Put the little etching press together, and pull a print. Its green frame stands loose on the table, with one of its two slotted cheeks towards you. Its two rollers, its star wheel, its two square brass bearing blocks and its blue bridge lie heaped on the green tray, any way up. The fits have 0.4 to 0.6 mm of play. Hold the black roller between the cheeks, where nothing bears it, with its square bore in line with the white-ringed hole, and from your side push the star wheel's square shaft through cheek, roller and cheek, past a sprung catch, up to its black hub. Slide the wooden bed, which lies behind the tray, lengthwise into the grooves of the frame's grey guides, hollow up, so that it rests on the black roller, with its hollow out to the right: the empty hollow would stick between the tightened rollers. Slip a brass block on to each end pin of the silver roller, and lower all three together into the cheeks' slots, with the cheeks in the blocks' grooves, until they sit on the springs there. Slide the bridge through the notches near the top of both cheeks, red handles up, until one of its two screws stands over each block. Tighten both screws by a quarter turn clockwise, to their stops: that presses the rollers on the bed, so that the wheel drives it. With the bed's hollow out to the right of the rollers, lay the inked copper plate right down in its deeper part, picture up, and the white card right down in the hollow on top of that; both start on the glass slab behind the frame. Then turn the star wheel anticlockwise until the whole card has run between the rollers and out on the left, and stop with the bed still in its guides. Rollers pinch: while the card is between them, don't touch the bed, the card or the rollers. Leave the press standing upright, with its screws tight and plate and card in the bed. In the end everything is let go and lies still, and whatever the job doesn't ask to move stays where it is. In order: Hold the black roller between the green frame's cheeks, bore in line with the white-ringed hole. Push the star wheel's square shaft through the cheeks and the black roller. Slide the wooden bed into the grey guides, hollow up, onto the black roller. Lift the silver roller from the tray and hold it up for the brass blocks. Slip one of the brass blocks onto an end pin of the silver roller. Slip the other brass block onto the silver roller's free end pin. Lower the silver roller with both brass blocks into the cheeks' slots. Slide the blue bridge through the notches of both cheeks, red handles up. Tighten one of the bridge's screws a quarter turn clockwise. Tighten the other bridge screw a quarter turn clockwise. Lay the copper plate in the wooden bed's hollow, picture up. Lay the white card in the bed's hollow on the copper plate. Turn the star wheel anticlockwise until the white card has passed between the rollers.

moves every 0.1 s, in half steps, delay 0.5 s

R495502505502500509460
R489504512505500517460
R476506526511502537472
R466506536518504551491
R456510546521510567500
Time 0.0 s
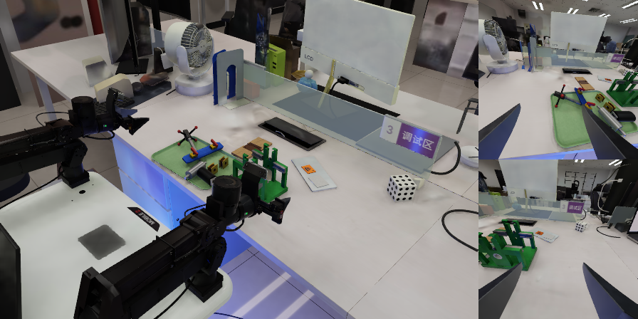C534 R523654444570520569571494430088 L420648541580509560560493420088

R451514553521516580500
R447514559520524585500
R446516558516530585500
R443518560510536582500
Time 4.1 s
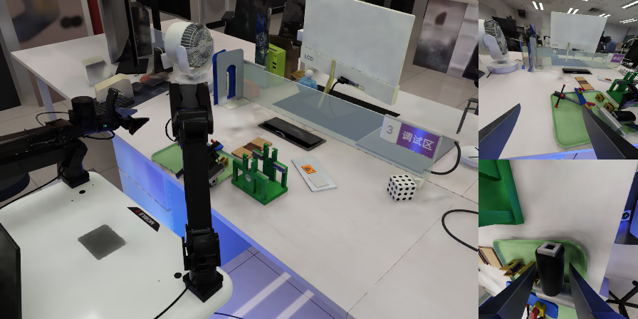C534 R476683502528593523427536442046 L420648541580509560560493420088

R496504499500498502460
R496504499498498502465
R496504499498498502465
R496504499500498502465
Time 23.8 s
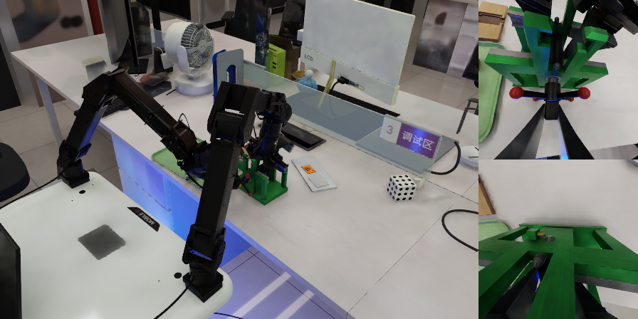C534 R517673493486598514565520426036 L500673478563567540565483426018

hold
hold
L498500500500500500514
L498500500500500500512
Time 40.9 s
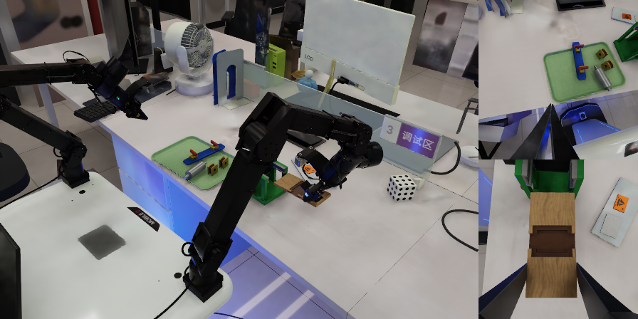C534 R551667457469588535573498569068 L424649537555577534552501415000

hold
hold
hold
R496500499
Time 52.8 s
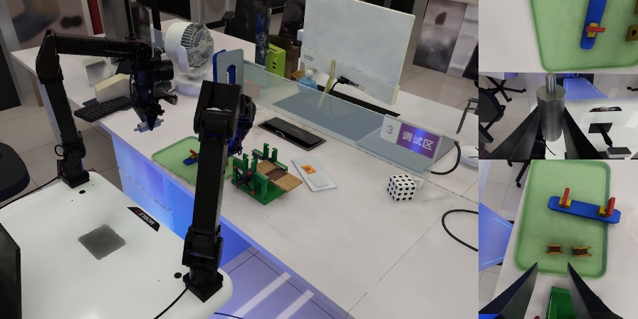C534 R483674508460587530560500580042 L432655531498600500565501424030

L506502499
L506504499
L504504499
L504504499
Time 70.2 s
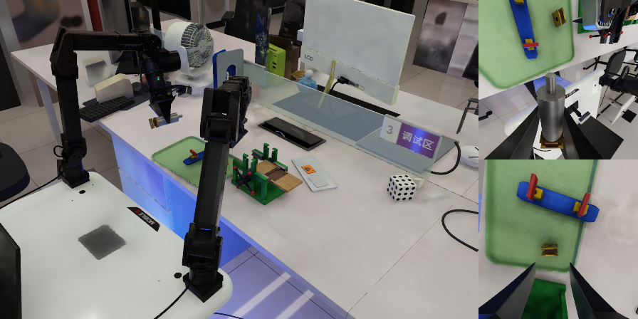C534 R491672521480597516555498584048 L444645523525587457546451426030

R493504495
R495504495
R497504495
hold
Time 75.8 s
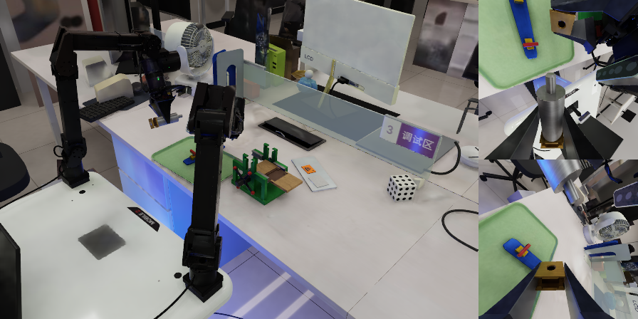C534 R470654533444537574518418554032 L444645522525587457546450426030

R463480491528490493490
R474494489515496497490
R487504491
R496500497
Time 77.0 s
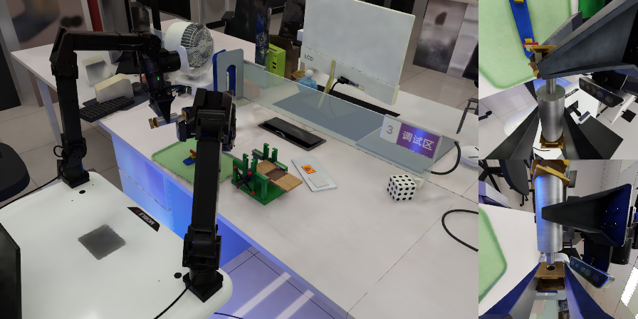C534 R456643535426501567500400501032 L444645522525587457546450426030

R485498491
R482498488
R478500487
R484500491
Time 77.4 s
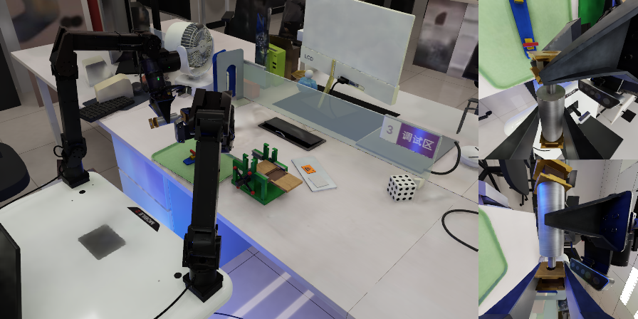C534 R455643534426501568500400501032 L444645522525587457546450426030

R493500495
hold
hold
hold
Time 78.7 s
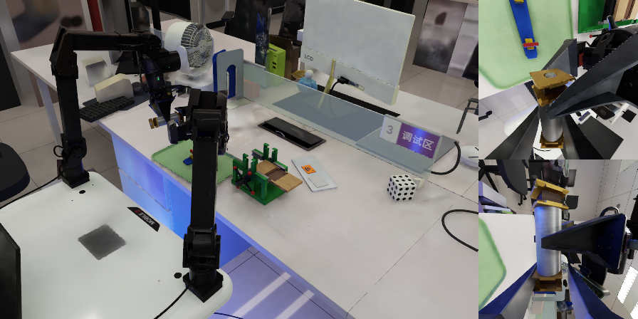C534 R451643532427499569501400500042 L444645523525587457546451426030

R535500466
R549496451
R543486429
R531478418
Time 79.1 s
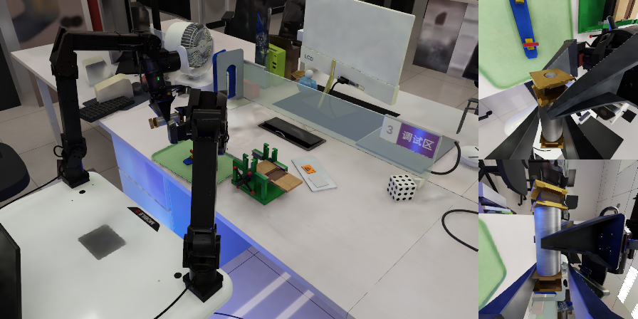C534 R451643531427500569501400501042 L444645523525587457546451426030

R518468389 L513510496504494503490
R522466368 L524520494507490505490
R520484369 L550542494516480511490
R517502383 L569560493524472515490
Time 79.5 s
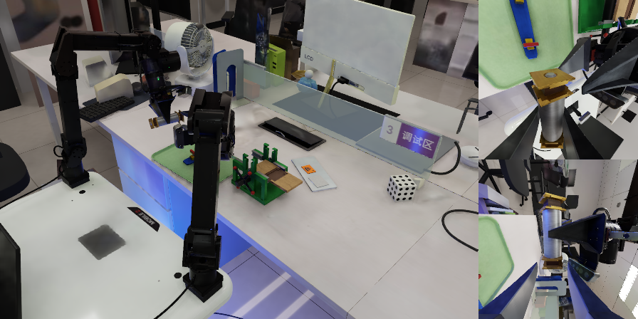C534 R459643522428500570502400502042 L444645523525587457546451426030

R507530444 L583574494527464520490
R500544502 L584574496527460520490
R500538522 L586572499526458522490
R501518516 L587570501528458522490
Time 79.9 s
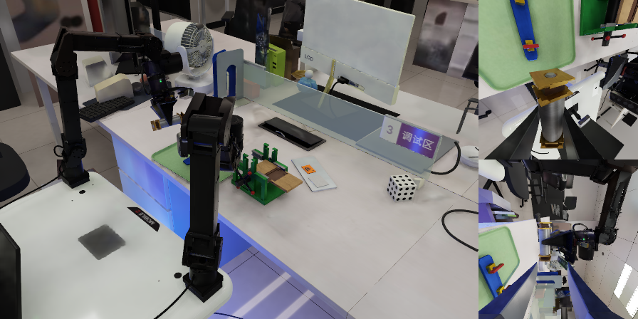C534 R463636499428499569501400500042 L448648521524589462551455427030

R502502509 L584568498526460524490
R503504507 L580568498526462525490
R501504504 L559564500520468520490
R501504504 L540564504517474518490
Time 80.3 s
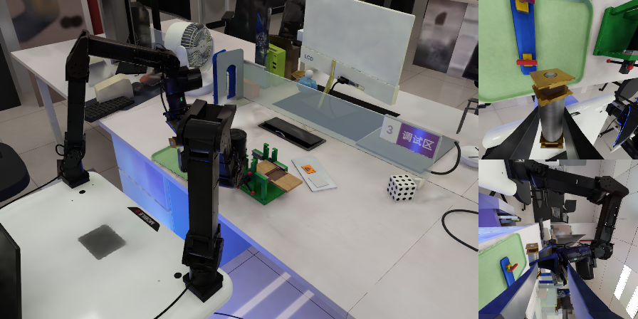C534 R463643493426500568502400502042 L462663517516597480570475434030

R501504504 L518550510514484511490
R503504505 L508542512511492504490
R502504502 L502526511508498502490
L502522511508500500490
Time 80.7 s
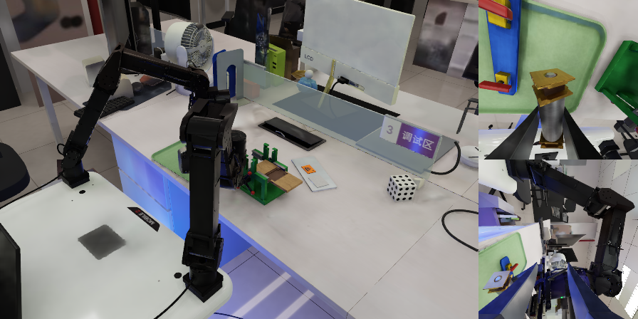C534 R463643493426499568502400500042 L478676514504600494585493448030

L500516510506500499490
L500508510506500501490
L500504510506500501490
L500504510506500501490
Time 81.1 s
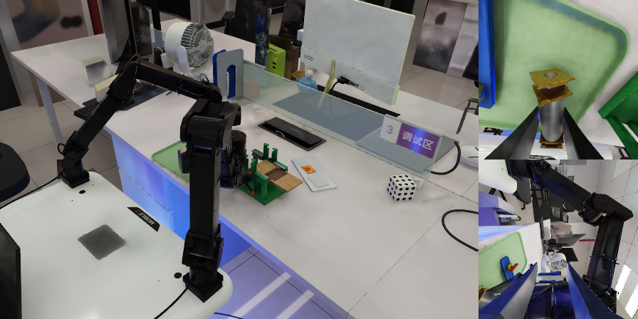C534 R463643494427499568502400500042 L480684514500600497589499454030

L498506510506500501490
L498506510506500501490
L500504510506500501490
L498504508
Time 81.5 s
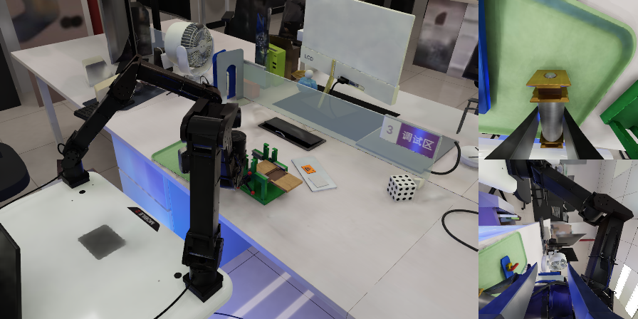C534 R463643494427499568502400500042 L480685514500600497589498453030

L497502504
L498502502
L498502502
hold
L498502502502500500514
L498502502502500500512
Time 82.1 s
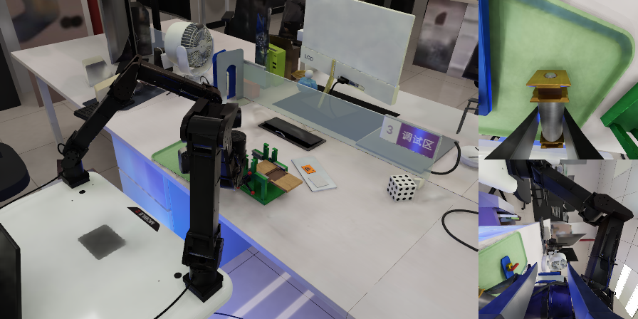C534 R463643494427499568502400500042 L480685515500600499589499453030

L500502502502500500510
L503498496
L503498496
L503498496
L501488496
L501480496
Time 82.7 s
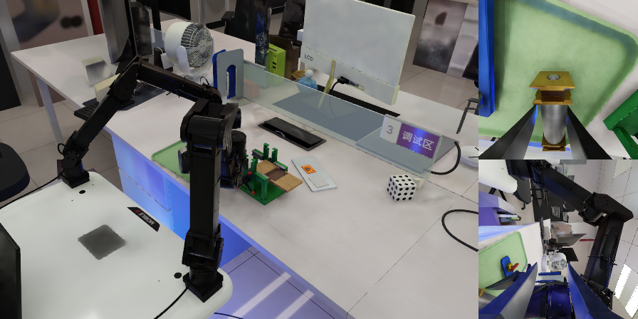C534 R463643494427499568502400500042 L480686516499600501588501453041

L498452500
L498426502
R505504505489504502540 L486428532498490500500
R510508510478508506540 L472442560498482502500
R522518523455518513526 L457462602498470502500
R528528532435526520507 L451470625498464500500
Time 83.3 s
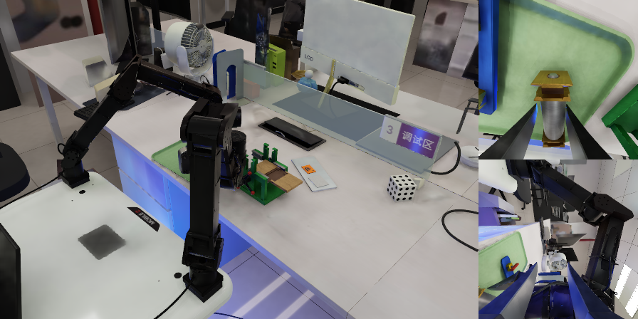C534 R463643494427499568502400500042 L480683516499600501588501453041

R537542540414534522500 L449484633500462500500
R537550540402536521500 L449498631500464500500
R538554534397538516500 L458510608500470500500
R537556530396538512500 L467520593498474498500
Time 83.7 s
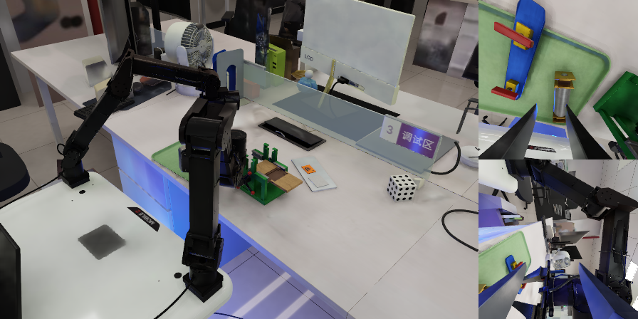C534 R465644496430505572505401512082 L477672526499600500593501462041

R538562526393536505500 L479522563498482498500
R536560522392536499500 L487518542498488498500
R532554514402530493500 L496510518
R529548508408526490500 L501506504
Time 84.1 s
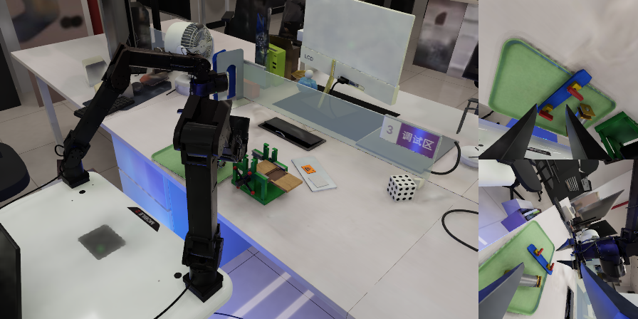C534 R473650505446539575523422558082 L467671552499600500599501486041

R521540498429518490500
R512532492445512491500
R498526489468506496500
R489526492484502501500
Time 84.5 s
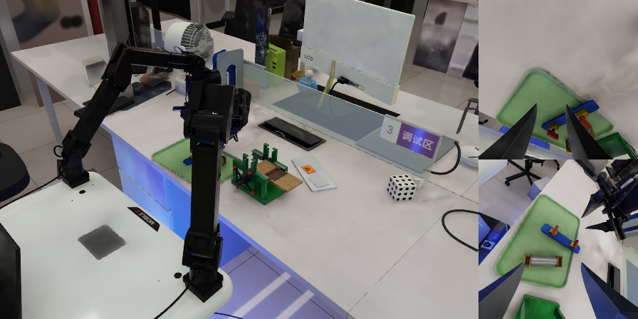C534 R481659514462579547539468586082 L464674561499600500600501495041

R489512494493500503500
R493502495
R495496497
R495496497
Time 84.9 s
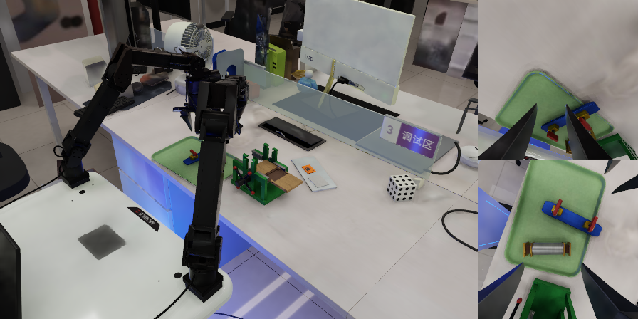C534 R485667516471594520546495589082 L464674561500600500600500495041

R495494497
R493494496
R495496497
R495496497
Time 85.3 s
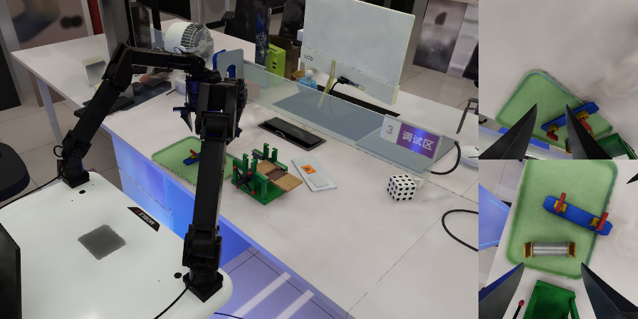C534 R484669515471594517546498589082 L464674561500600499600500495041

R496496499
R498496500
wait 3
R496512501
R491526504
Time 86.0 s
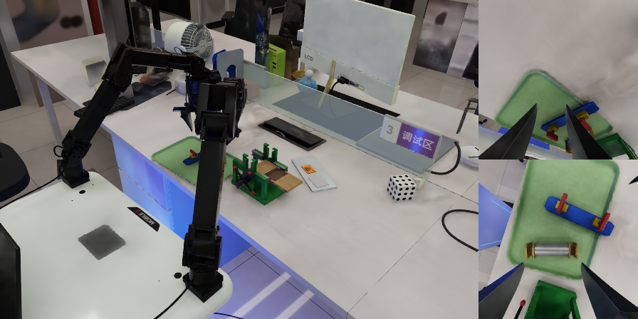C534 R483669515470594517546499589082 L464674561500600499600500495041

R486542507
R485550511
R490546508
R495536507
R499528506
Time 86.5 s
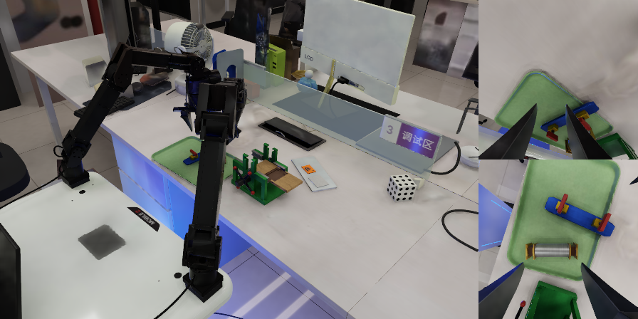C534 R483670515470594517546499589082 L464674561500600499600500495041

R499528504
R500524502
R500520502
R500520502
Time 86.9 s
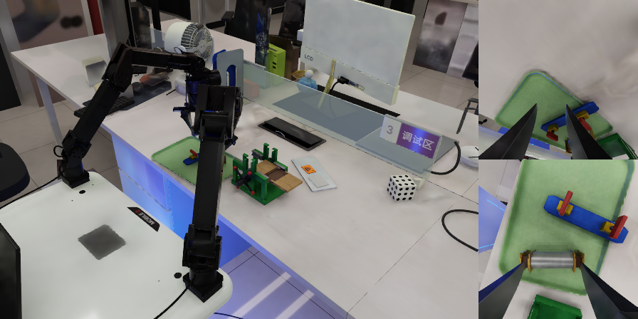C534 R480677516470594517546498589082 L464674561500600499600500495041

R500520502
R500520502
R500518502
R500518502
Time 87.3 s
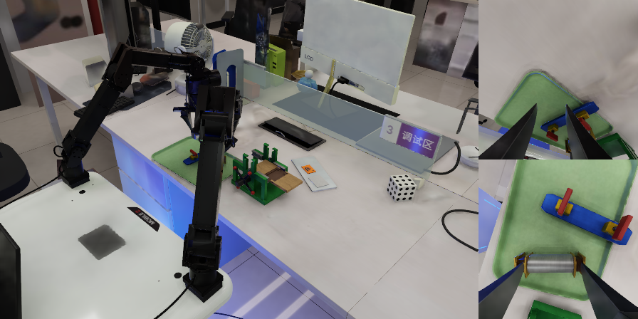C534 R480678516469594518546498589082 L464674561500600499600500495041

R500520502
R500518502498500498481
R500520502498500498481
R504520503499500496489
R509516504
R507514505
R507514505
R507506504
R507498504
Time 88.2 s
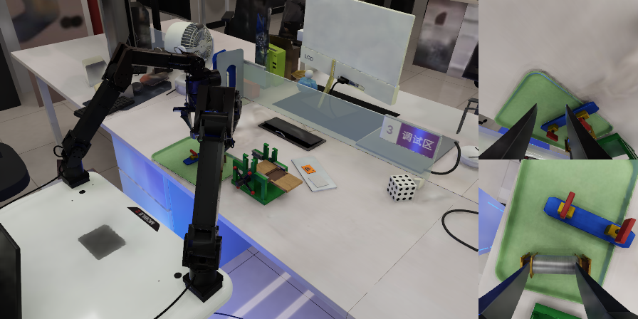C534 R479678516468593517546500589065 L464674561500600499600500495041

R508478502
R506458501
R504452499
R501458494
R500472492
R499482494
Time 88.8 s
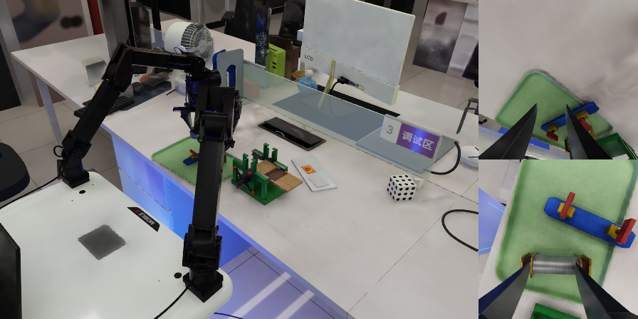C534 R479678516470594516546499589065 L464674561500600499600500495041

R499486494
R499486494
R499486494
R501486496
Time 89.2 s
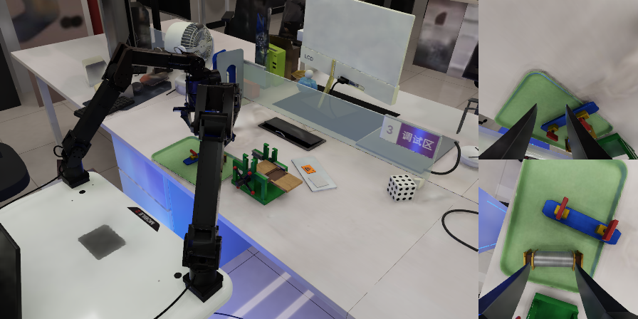C534 R480673517471594517546499589064 L464674561500600499600500495041

R500490498
R500496498
hold
hold
hold
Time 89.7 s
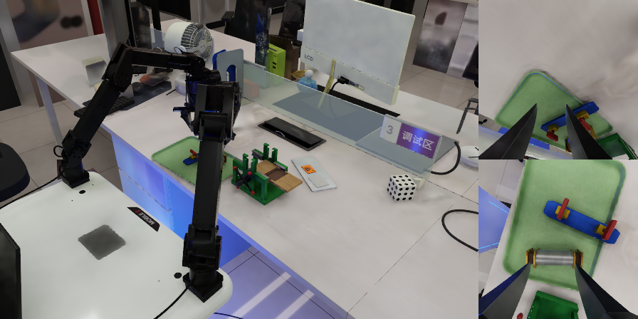C534 R480672517471594516546499589064 L464674561500600499600500495041

hold
R499512504500504502519
R500524508498506502519
R500530510500506502511
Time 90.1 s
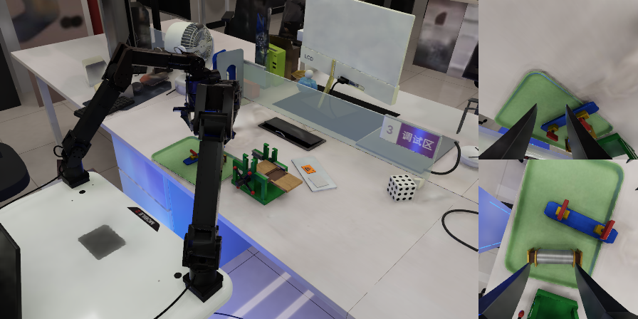C534 R480671517471594517546499589064 L464674561500600499600500495041

R498534508
R499524504
R499514504
R499508504
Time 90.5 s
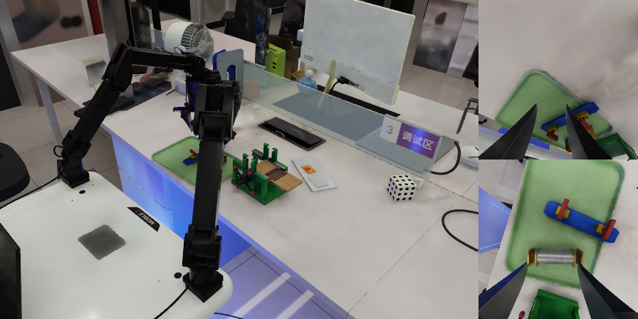C534 R480672517471594517548499588082 L464674561500600499600500495041

R500506502
R500506502
R500506502
R500506502
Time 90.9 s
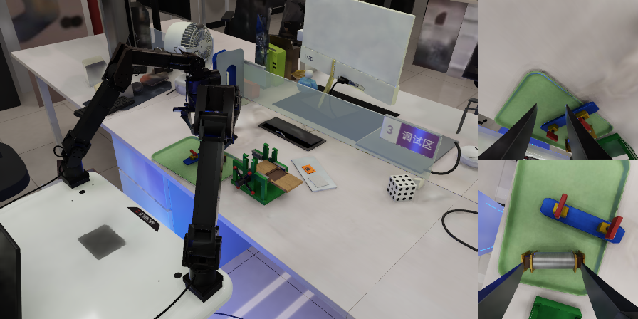C534 R480676517471594517549499587083 L464674561500600499600500495041

R500504502
hold
hold
hold
R498504502
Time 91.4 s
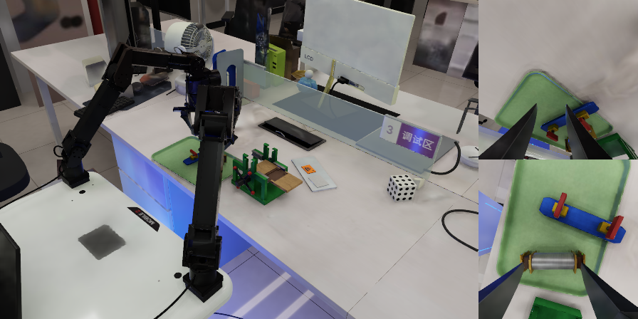C534 R480676517471594517549500587083 L464674561500600499600500495041

R498510502
R498518502
R498522500
R498520500
R498516502
R500510502
R500510500
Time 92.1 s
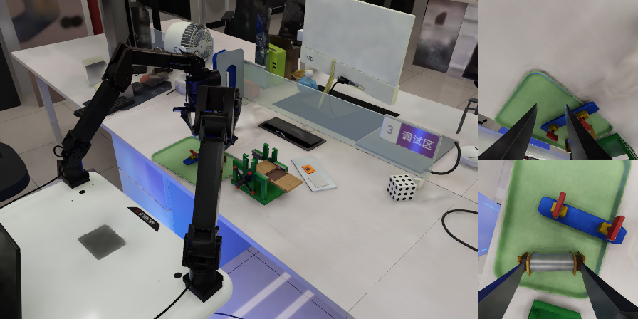C534 R480678518470594517549499587083 L464674561500600499600500495041

R500510500
R500510500
R502510500
R500510500
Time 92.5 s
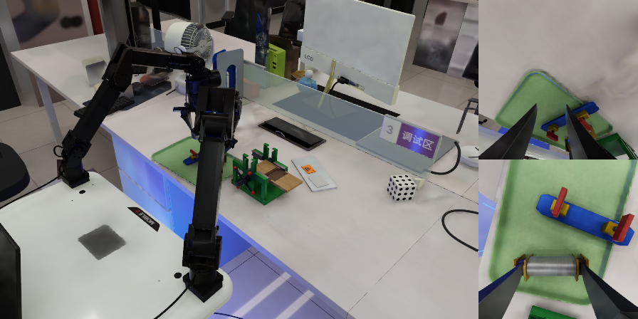C534 R480680518470594518549500587083 L464674561500600499600500495041

R500510500498500498481
R502508500498500498481
R504508499499500496488
R504508499499500496488
R502508498499500496488
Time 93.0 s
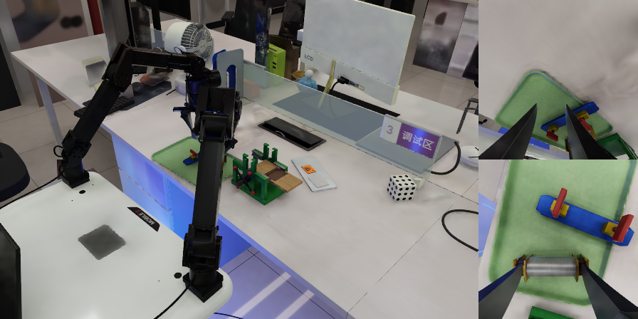C534 R480680518469594518549500587083 L464674561500600499600500495041

R502502498
R502494498
R500472498
R500452498
R503446496
R500444500
R498458500
R498466500
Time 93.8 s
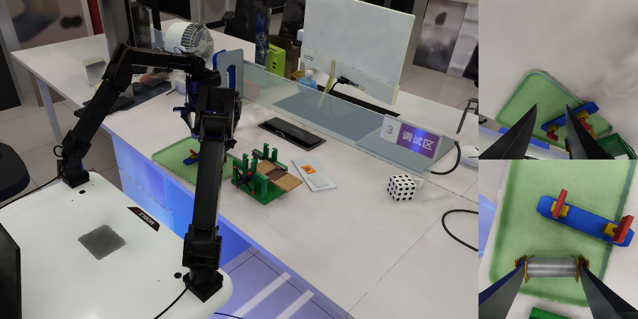C534 R479680518470594517549500587077 L464675561500600499600500495041

R498470502505500503490
R497470504505500503490
R497470504505500503490
R497470504505500503490
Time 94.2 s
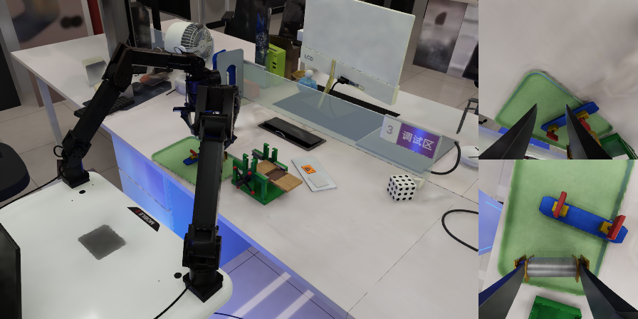C534 R480676517472595514549501587077 L464675561500600499600500495041

R497476504505500503490
R498486502
R498494500
hold
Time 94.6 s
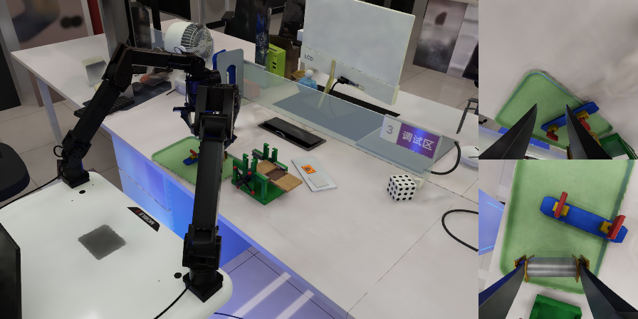C534 R480675517472595514549501587077 L464675561500600499600500495041

hold
hold
hold
hold
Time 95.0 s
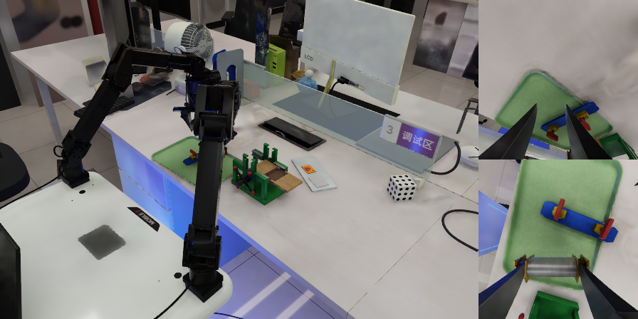C534 R480672518471594517549500587077 L464675561500600499600500495041

hold
R505488495
R512476492500502500490
R531446478500508500490
R545424470502512500490
R559410461502516502490
R566412456500516502490
R570424447498518502490
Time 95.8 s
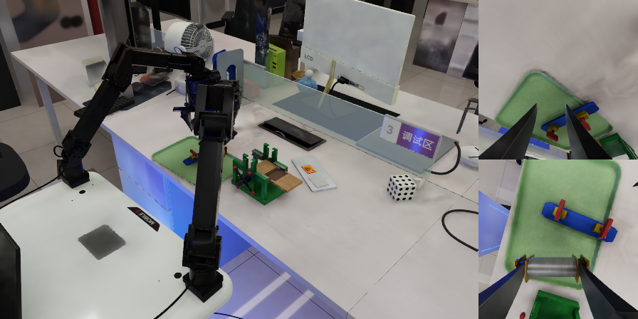C534 R481670517471594516550500587077 L464675561500600499600500495041

R573432443498518502490
R579446440500520502490
R585460440500522500490
R576484444500518500490
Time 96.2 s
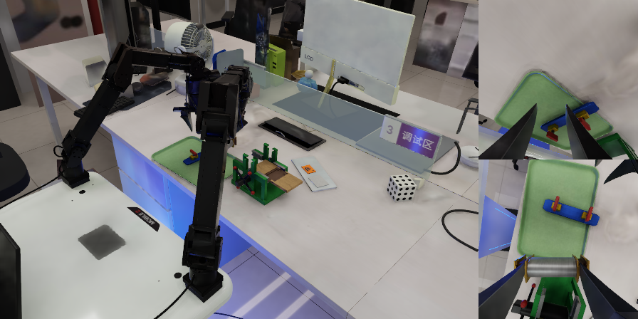C534 R491654511472594521558499581077 L464675561500600499600500495041

R567502452498516502490
R538518473498508502490
R516524489
R502516500
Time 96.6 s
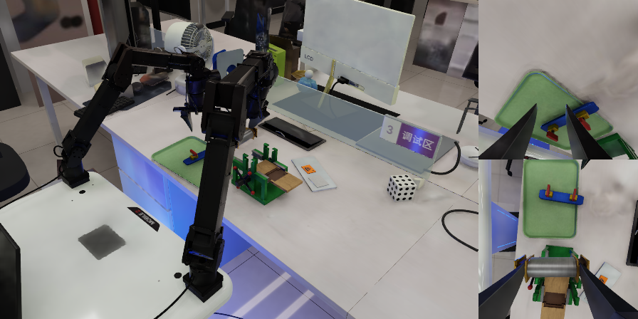C534 R507642500475593526570499572077 L464675561500600499600500495041

R501506504
R501500504
hold
hold
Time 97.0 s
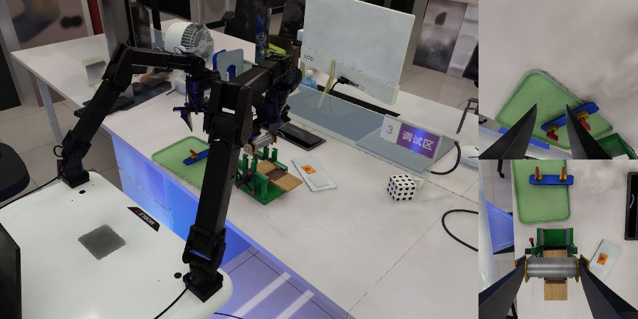C534 R516644493476594526575501566077 L464675561500600499600500495041

hold
R500510502
R500518502
R500524502
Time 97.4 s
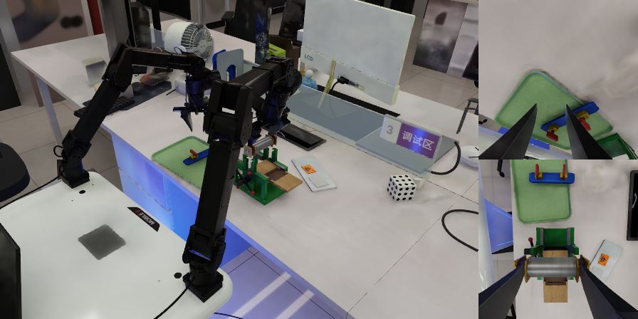C534 R516644493476593527574500567077 L464675561500600499600500495041

R502522502
R500520502
R500520500
R500512500
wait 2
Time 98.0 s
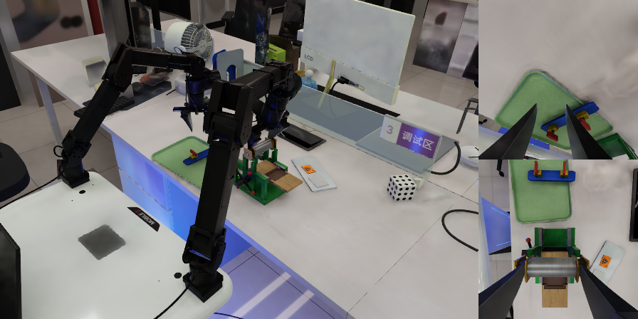C534 R516648494476593527574500567077 L464675561500600499600500495041

hold
R500506498
R500514500
R500522500
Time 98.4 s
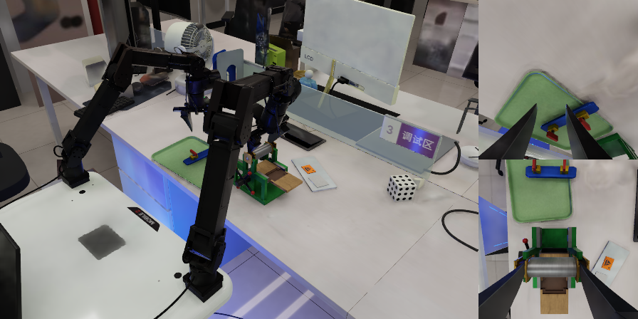C534 R516651494476593527574500567077 L464675561500600499600500495041

R500526500
R500522498
R500518498
R500518500
R500518500
